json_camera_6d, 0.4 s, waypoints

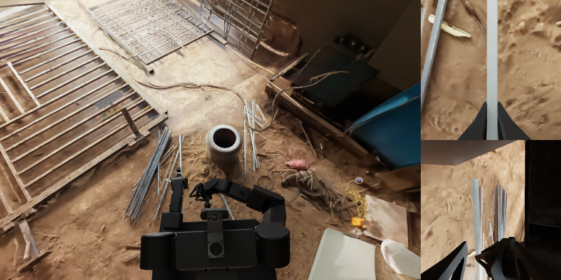R -94 329 1331, -80 49 36, -59 -53 -61, 49. L -189 299 1494, -2 34 94, 99 -10 5, 10. Camera 1559, 0 -53 -85
{"right": {"position": [-0.094, 0.329, 1.331], "rotation": [0.104, 0.696, -0.711, -0.594, -0.530, -0.606], "gripper": 0.049}, "left": {"position": [-0.189, 0.299, 1.494], "rotation": [-0.108, -0.935, 0.337, 0.994, -0.095, 0.053], "gripper": 0.010}}

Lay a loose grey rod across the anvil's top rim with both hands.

{"right": {"position": [-0.103, 0.349, 1.338], "rotation": [0.114, 0.642, -0.758, -0.593, -0.568, -0.571], "gripper": 0.050}, "left": {"position": [-0.173, 0.271, 1.483], "rotation": [-0.126, -0.943, 0.308, 0.992, -0.109, 0.069], "gripper": 0.000}}
